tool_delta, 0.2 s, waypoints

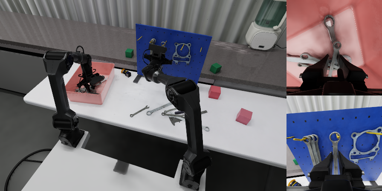R 107 497 825, 37 5 93, 93 2 -38, 14. L -340 731 774, -3 100 -5, -60 -6 -80, 29. Camera 765, 0 72 70, 100 0 0

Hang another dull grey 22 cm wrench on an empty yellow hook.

R497505524496502499486 L500500500500500500498
